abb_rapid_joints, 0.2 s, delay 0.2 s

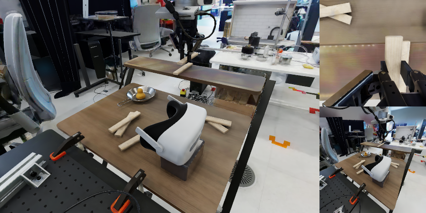R joints 1 50 0 -63 0 114 -1, 773 4 199, 2 -1 -100, -3 100 -1, 24. Camera 196 -318 404, 65 52 -55, 60 -80 -4
MoveAbsJ [0.6,50.3,-0.3,-62.8,-0.5,114.2,-1.1], vmax, fine, tool0;
g_MoveTo 23.8;

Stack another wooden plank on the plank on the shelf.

MoveAbsJ [-0.4,54.0,0.5,-56.9,-0.3,110.7,-3.1], vmax, fine, tool0;
g_MoveTo 0.3;
